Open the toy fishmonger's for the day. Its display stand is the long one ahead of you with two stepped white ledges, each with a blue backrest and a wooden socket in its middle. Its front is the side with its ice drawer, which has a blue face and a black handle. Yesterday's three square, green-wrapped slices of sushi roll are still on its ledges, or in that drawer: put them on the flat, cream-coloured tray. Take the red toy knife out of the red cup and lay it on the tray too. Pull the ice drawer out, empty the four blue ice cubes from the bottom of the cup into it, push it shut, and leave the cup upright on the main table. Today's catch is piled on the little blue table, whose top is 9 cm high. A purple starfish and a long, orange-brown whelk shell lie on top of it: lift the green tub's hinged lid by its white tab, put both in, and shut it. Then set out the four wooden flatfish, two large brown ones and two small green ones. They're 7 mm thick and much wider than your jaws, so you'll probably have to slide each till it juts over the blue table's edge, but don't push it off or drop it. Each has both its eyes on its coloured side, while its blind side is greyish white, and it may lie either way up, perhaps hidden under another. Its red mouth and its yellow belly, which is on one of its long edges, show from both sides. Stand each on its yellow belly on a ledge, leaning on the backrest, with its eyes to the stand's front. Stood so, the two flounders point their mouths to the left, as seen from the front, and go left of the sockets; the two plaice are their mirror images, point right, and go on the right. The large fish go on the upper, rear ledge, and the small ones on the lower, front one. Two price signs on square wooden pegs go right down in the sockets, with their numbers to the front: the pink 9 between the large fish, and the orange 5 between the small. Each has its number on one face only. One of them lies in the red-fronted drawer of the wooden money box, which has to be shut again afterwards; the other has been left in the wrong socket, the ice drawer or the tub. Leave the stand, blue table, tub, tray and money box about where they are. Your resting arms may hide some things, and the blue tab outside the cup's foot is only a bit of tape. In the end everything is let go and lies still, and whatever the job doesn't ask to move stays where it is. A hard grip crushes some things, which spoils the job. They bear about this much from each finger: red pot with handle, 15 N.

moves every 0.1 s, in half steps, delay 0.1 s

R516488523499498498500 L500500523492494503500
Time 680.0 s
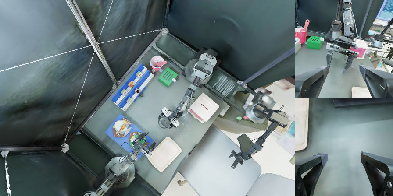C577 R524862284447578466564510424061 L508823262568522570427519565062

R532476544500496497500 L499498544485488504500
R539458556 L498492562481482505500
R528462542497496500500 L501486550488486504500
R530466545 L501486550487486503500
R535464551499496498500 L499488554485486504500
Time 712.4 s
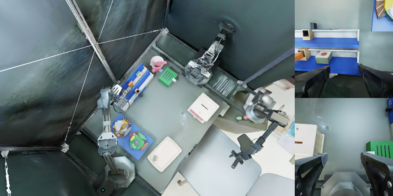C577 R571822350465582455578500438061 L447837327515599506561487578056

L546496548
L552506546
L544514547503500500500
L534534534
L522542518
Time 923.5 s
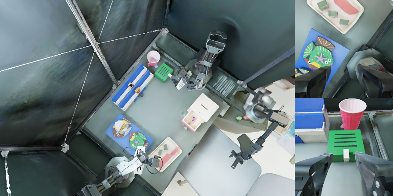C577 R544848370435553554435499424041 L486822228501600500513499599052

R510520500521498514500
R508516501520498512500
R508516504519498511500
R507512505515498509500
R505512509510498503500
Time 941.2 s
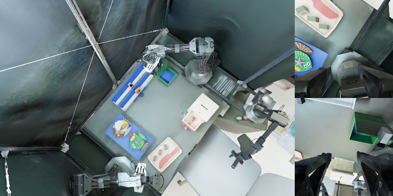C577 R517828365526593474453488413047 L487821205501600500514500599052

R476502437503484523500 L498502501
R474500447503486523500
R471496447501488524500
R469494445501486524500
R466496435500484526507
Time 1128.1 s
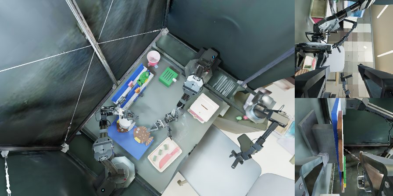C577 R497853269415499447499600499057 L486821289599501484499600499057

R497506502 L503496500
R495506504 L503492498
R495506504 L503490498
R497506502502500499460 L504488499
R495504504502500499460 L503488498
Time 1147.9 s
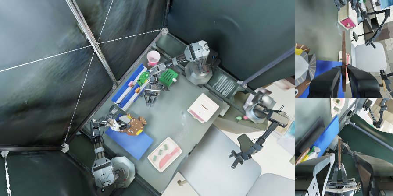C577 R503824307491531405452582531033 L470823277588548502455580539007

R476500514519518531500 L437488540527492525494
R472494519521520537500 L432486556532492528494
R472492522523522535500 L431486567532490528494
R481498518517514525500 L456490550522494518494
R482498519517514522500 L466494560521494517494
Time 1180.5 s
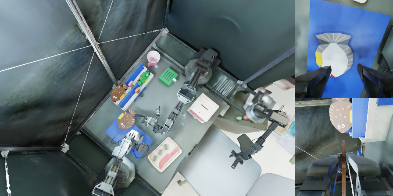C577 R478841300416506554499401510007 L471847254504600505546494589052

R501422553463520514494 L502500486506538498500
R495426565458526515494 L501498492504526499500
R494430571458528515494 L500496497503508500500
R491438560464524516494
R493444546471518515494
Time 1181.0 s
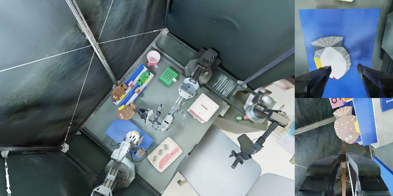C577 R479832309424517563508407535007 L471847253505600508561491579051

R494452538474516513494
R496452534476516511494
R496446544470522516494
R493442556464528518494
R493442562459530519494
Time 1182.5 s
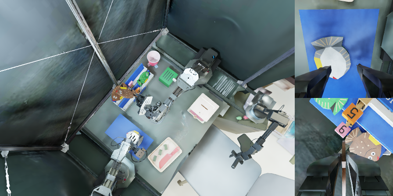C577 R481825329448543574539434565007 L471847252505600508561491579051

R495460529484516515494
R494462525486514514494
R494462518489508511494
R493464513493506511494
R493462513494506512494
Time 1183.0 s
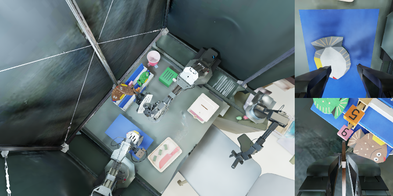C577 R481824332453547575545441566007 L471847252505600508561491579051

R493466511496504511494
R493466511495504509494
R493466511495504509494
R493466511496504511494
R493464511496504511494
R492462509496504511494
R491464512496504511494
R493464511496504511494
R492466509496504511494
R492466509496504511494
R493464511496504511494
R493464511496504511494
R493464511496504511494
R492466509496504511494
R493466511497504510494
R493464511496504511494
R491464512496504511494
R490466510496502511494
R490466510496502511494
R492466509496504511494
R494466512497504510494
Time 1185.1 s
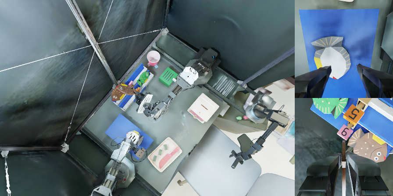C577 R481824332453547574546441567007 L471847252505600508561491579051

R494464512497504510494
R493466511497504510494
R495464527486516514494
R497462541475526517494
R498460552466534519494
R497456558465538520494
R501460553465538520494
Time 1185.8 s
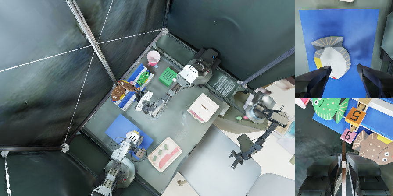C577 R482824337461555574557452566007 L471847252505600508561491579051

R500462548468538520494
R502462544468538520494
R501462543468540520494
R499462544466540519494
R502462544469540519494
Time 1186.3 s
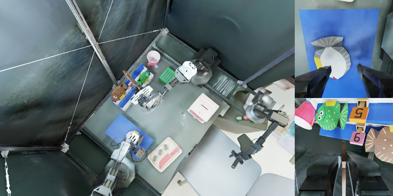C577 R483823344474566570576469558007 L471847252505600508561491579051

R501464540469540519494
R500462538469540519494
R500462538471540518494
R498462537471542518494
R499464534471542518494
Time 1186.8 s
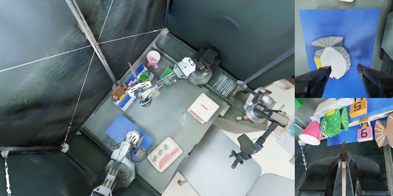C577 R484821350487579560591486539007 L471847252505600508561491579051

R499464534472542519494
R498464532472542517494
R495464529472542517494
R492468529474544515494
R492476529474544513494
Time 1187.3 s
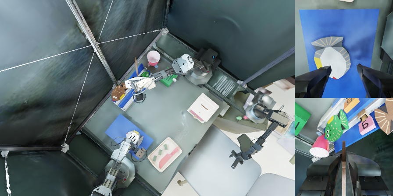C577 R484819355497589546599497512007 L471847252505600508561491579051

R489478529476544511494
R488484527477544510494
R485484527477544510494
R484484525476544509494
R483484526476544509494
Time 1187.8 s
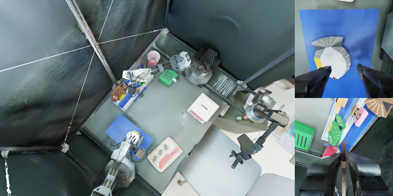C577 R483817359504595530598502481007 L471847252505600508561491579051

R479486529476544509494
R477494529477546506494
R475498530477546503494
R483508526484536500494
R490508520490524497494
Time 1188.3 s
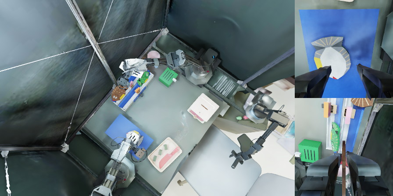C577 R479818364509599510586497449007 L471847252505600508561491579051

R496506514494516499494
R496506511496514498494
R497506512498514497494
R498508517498514497494
R496506518498514497494
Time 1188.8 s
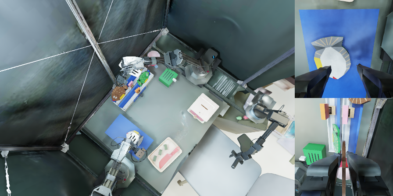C577 R478822365514599505581491442007 L471847252505600508561491579051

R495500517499512498494
R496496514500508500494
R496490511501506504494
R496488508499506506494
R496488508499506506494
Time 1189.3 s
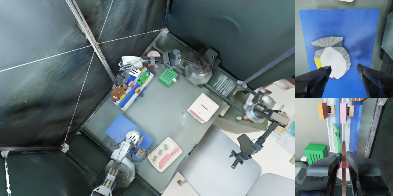C577 R478824366517598503579488440007 L471847252505600508561491579051

R499484511501506504494
R499484511501506504494
R499484511501506504494
R499484511501506504494
R500484510501506504494
R497484510501506504494
R499484508501506504494
R497482510499506506494
R497484510499506506494
R497484510501506504494
R499482511501506504494
R499482511501506504494
R497484510501506504494
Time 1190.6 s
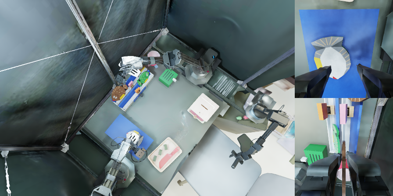C577 R478824366517598503579488440007 L471847252505600508561491579051

R496484511501506504494
R496484511499506506494
R496484511499506506494
R496486511501506504494
R497486510501506504494
R496486508501506504494
R496486508501506504494
R496484511501506507494
R496486511501506507494
R496486511501506504494
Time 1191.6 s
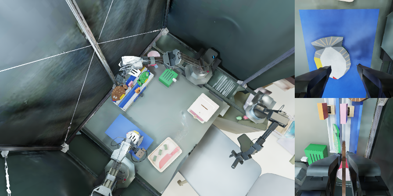C577 R478824366518598503579488440007 L471847252505600508561491579051

R499482511501506504494
R497480510499506506494
R496480508501506507494
R496482511499506506494
R496488508501506504494
R495492507501506504494
R492496503501506504494
R492502503501506504494
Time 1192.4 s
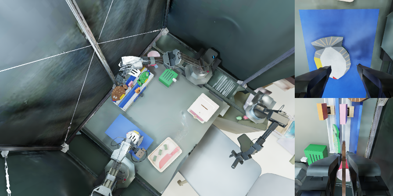C577 R478824366517598503579488439007 L471847252505600508561491579051

R494506502
R494508499
R494504499
R494502499
R495506497
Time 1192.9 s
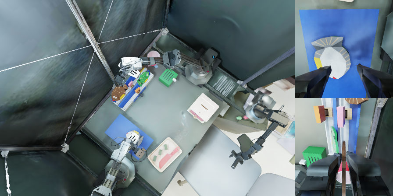C577 R477827365517599503578489439007 L471847252505600508561491579051

R495508497
R493508495
R495508497
R493508495
R495506497
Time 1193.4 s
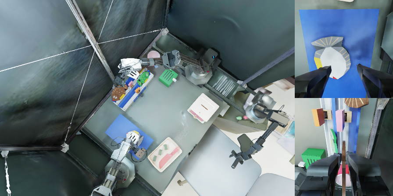C577 R476830364517599503578489439007 L471847252505600508561491579051

R493508495
R493510495
R495508497
R495508497
R495508497
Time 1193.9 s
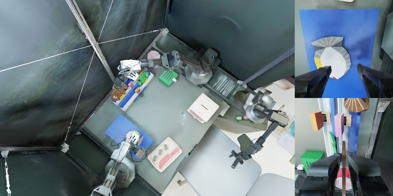C577 R475832363516599503578489439007 L471847252505600508561491579051

R496508498
R498508497502502503494
R496506498
R496502498501504504494
R497498500499504506494
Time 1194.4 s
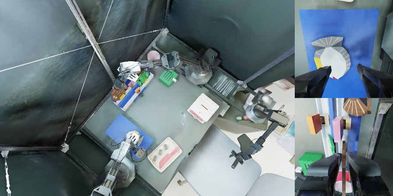C577 R474836362517599504578489439007 L471847252505600508561491579051

R498500501499504506494
R498498501499504506494
R497496500499504506494
R500500500500500500494
hold
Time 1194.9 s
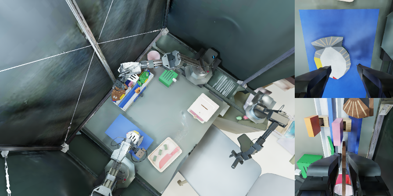C577 R474838362516599504578490439007 L471847252505600508561491579051

hold
hold
hold
hold
R496498501
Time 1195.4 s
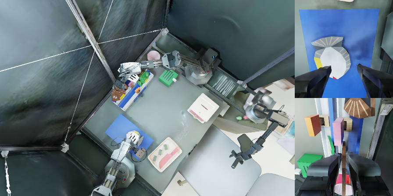C577 R475838362516599504579489439007 L471847252505600508561491579051

L500512503
L501528502
R497498502 L499540498
L498546494
L497546492
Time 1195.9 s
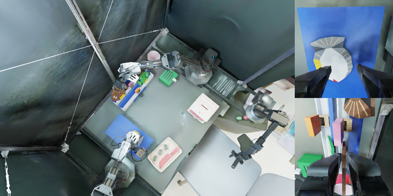C577 R475839362517599504579489439007 L472850253506599509561489579051

L497546492
L497536492
R498496501 L495520491
L503516498494502502500
L516510513494502502500
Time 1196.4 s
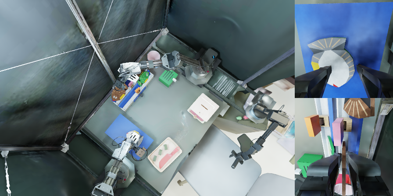C577 R475839362517599504579489439007 L472854254506599511560487579050

L523504523494502502500
L527502527
L518498516
L518494516
L518494519
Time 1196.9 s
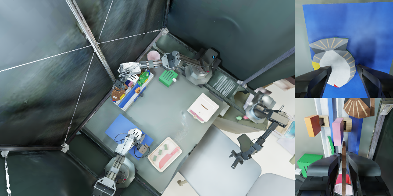C577 R475839362517599504578489439007 L475854259505600508562490578051

L519498521
L515502516
L513502513
L513500513
L513496513
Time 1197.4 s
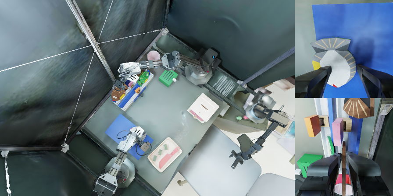C577 R474839362516599504578489439007 L478854262505600508562491578051

L513494513
L514496514
L511500511
L508500507
L504500505
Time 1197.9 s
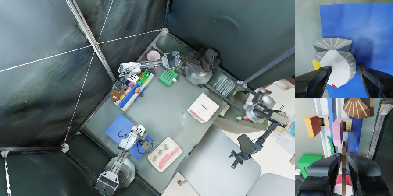C577 R474839362516599504578489439007 L480854265505600507562491578051

L504498505
L504500502
L500500500
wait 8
R503498500501500502514 L502470499
R504498499 L503440500504500499500
R506498501 L504440505
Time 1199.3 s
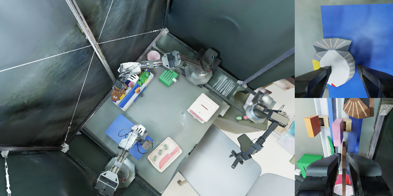C577 R474839362516599504579490439013 L480852265505600507562491578051

R504496499 L523438513519494495500
R504496499 L540432515529490492500
R497494505 L553434512535490490500
R488488517500502500500 L556442512540488489500
R489474519 L554448514540486489505
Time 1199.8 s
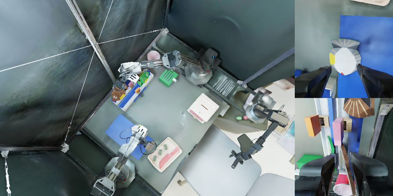C577 R474838362515599504579490439019 L486839266508597523555476580051

R493470521 L556450512541488488505
R506452513 L551458513539488492500
R512438509500498500500 L551460510538488490500
R509454505 L537472509528494493500
R524458491500496500507 L533476510525496496500
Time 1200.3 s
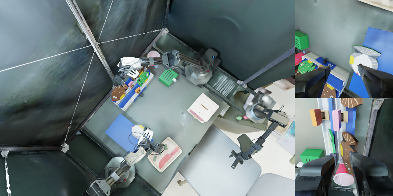C577 R475827366514599503578491438019 L498830268511586550542450576055

R540454479500494503507 L531478511525492496500
R552444469500494503500 L540480509526494497500
R556450451498490507511 L543476509528494496500
R559464439496486511511 L543468512529492495500
R559472436496486514506 L544460514531492494500
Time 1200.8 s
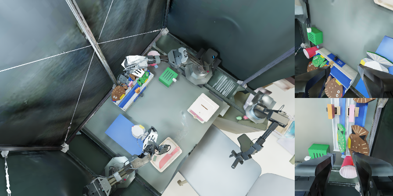C577 R484817362511599503580493441033 L505826270510575566534435568055

R554480429495484519509 L547456514534490491500
R549494423495480522509 L551456513537490492500
R536502433495482519505 L543464512531492494500
R530508435495480522507 L547460511532492492500
R529514434494478528507 L551458516538488490500
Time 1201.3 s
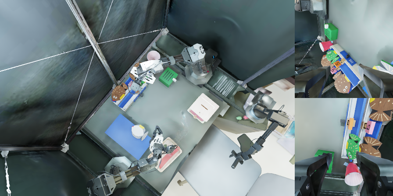C577 R494812348495600498587504452045 L513820272507558581524420555055

R525518429492472532509 L561452513544486488500
R523522426492470532506 L563450512546486487500
R520524431492472532506 L563452509546486487500
R515526435493472533500 L561454510544486488500
R513528436493472533500 L560454509546486487500
